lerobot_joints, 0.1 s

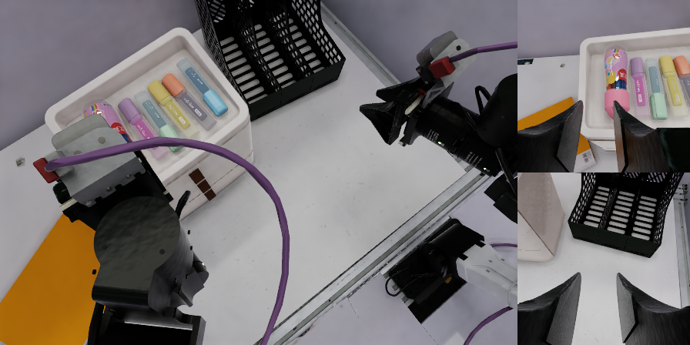R joints -4 47 49 -20 -10 -2, 304 -294 277, 95 11 -29, 12 -99 0, 36. L joints -43 93 97 -20 -44 -4, 416 82 364, 98 4 -20, 1 -99 -12, 32. Camera 211 0 753, 22 -16 -96, -60 -80 -1
{"right_j1.pos": -3.7, "right_j2.pos": 46.8, "right_j3.pos": 49.4, "right_j4.pos": -19.5, "right_j5.pos": -10.0, "right_j6.pos": -2.5, "right_grip.pos": 44, "left_j1.pos": -42.7, "left_j2.pos": 93.2, "left_j3.pos": 97.1, "left_j4.pos": -19.9, "left_j5.pos": -43.6, "left_j6.pos": -3.9, "left_grip.pos": 39}

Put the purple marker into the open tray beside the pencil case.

{"right_j1.pos": -3.7, "right_j2.pos": 46.8, "right_j3.pos": 49.4, "right_j4.pos": -19.5, "right_j5.pos": -10.0, "right_j6.pos": -2.5, "right_grip.pos": 44, "left_j1.pos": -42.7, "left_j2.pos": 93.2, "left_j3.pos": 97.1, "left_j4.pos": -19.9, "left_j5.pos": -43.6, "left_j6.pos": -3.9, "left_grip.pos": 38}
